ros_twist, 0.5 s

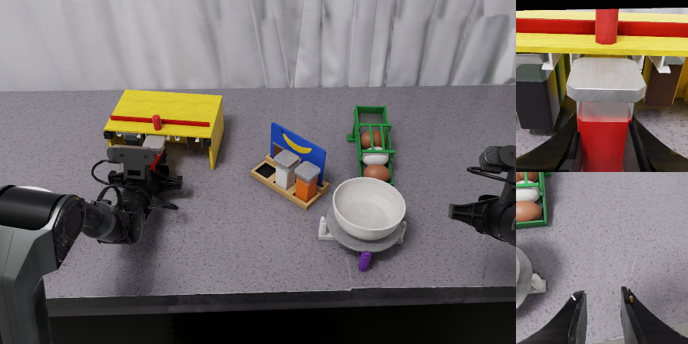R 232 -351 186, 73 -14 -66, -18 -98 0, 23. L 502 211 42, 98 -11 -16, -11 -99 0, 32. Camera -251 0 726, 72 0 -69, 0 -100 0

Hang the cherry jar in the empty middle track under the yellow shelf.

right_twist: {linear: {x: 0.000, y: 0.000, z: 0.000}, angular: {x: 0.00, y: 0.00, z: 0.00}}
right_gripper: {position: 0.024}
left_twist: {linear: {x: 0.008, y: -0.002, z: 0.008}, angular: {x: 0.00, y: -0.01, z: 0.00}}
left_gripper: {position: 0.000}
